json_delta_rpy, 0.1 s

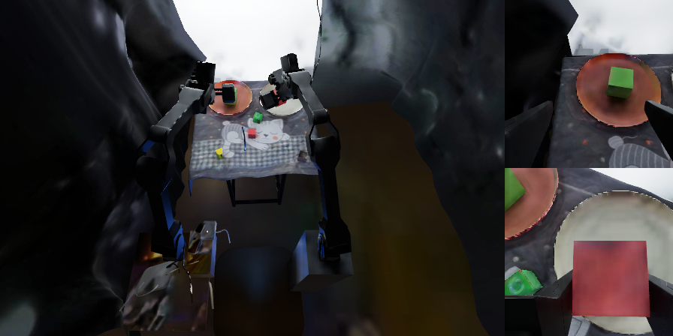R 588 -109 76, 49 22 -84, 46 -89 4, 44. L 533 149 169, 76 4 -65, 4 -100 -2, 85. Camera -190 -25 913, 48 2 -88, 0 -100 -2

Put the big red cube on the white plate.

{"right": {"position": {"x": 11.2, "y": -5.3, "z": -8.9}, "rotation": {"roll": 0.8, "pitch": -0.8, "yaw": -4.2}, "grip": 0.00}}
